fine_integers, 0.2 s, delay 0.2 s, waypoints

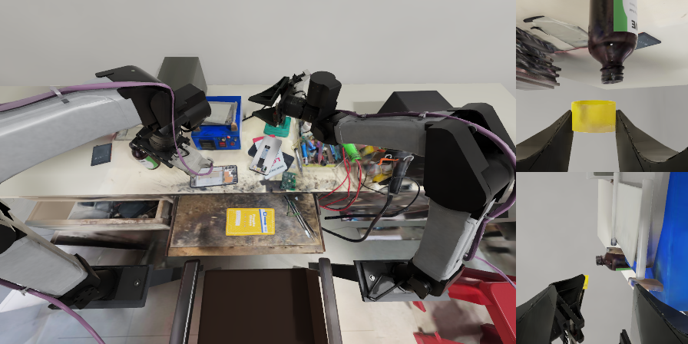R 467 -6 256, 51 85 -12, 3 -16 -99, 56. L 341 281 246, 26 48 -84, -89 46 -1, 29. Camera 53 -4 633, 45 -1 -89, -2 -100 1
46698,-566,25553,-16722,3741,-4857,5550,34070,28085,24600,-13649,22396,3886,2914

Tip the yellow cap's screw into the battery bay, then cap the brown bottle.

46694,-567,25524,-16824,3687,-4838,5604,35800,33209,25749,-12545,22532,4114,0
